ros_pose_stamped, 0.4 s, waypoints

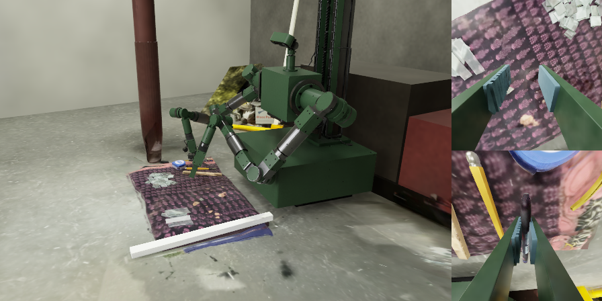R 345 -414 39, -19 3 -98, -16 -99 0, 9. L 456 -56 120, 33 -17 -93, -42 -91 1, 37. Camera 900 1614 861, -32 -88 -34, -94 34 0
right_pose: {position: {x: 0.3451, y: -0.4140, z: 0.0388}, orientation: {x: -0.992, y: 0.080, z: 0.098, w: 0.006}}
right_gripper: {position: 0.0090}
left_pose: {position: {x: 0.4562, y: -0.0562, z: 0.1198}, orientation: {x: 0.959, y: -0.209, z: 0.184, w: 0.048}}
left_gripper: {position: 0.0370}

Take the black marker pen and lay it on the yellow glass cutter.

right_pose: {position: {x: 0.3413, y: -0.4127, z: 0.0189}, orientation: {x: -0.992, y: 0.081, z: 0.099, w: 0.005}}
right_gripper: {position: 0.0000}
left_pose: {position: {x: 0.4542, y: -0.0561, z: 0.1170}, orientation: {x: 0.959, y: -0.209, z: 0.184, w: 0.046}}
left_gripper: {position: 0.0365}
